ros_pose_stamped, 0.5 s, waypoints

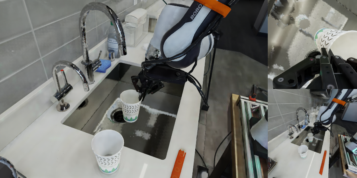R 477 52 81, 20 13 -97, 84 48 24, 5. Camera 321 558 526, 28 -74 -61, -92 -39 5
pose: {position: {x: 0.4773, y: 0.0524, z: 0.0811}, orientation: {x: 0.496, y: 0.860, z: 0.108, w: 0.055}}
gripper: {position: 0.0052}

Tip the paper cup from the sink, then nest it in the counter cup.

pose: {position: {x: 0.4686, y: 0.0522, z: 0.0879}, orientation: {x: 0.496, y: 0.860, z: 0.105, w: 0.057}}
gripper: {position: 0.0000}
